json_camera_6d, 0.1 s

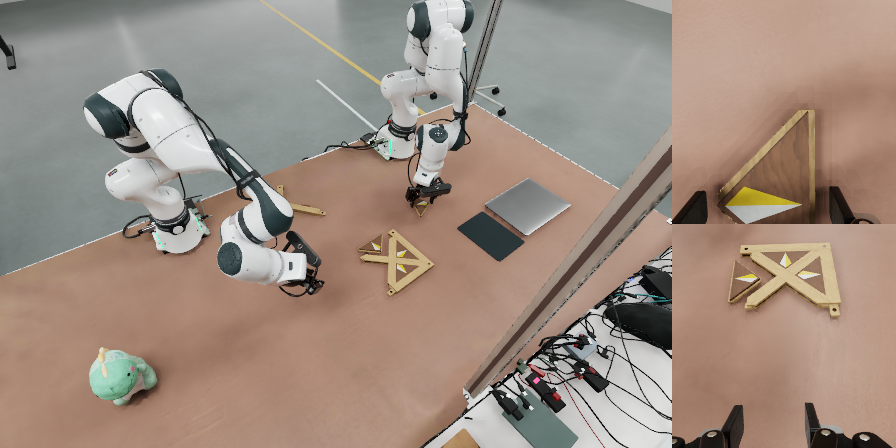R -61 160 1082, 48 24 84, 62 59 -52, 48. L 359 -82 1545, 0 66 75, -97 17 -15, 85. Camera 1104, 1 -67 -75
{"right": {"position": [-0.061, 0.160, 1.082], "rotation": [0.627, -0.767, -0.137, 0.615, 0.595, -0.518], "gripper": 0.048}, "left": {"position": [0.359, -0.082, 1.545], "rotation": [0.224, 0.729, -0.647, -0.975, 0.167, -0.149], "gripper": 0.085}}

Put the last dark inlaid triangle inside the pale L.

{"right": {"position": [-0.061, 0.160, 1.082], "rotation": [0.627, -0.767, -0.139, 0.614, 0.595, -0.518], "gripper": 0.048}, "left": {"position": [0.359, -0.083, 1.544], "rotation": [0.225, 0.724, -0.652, -0.974, 0.167, -0.151], "gripper": 0.082}}
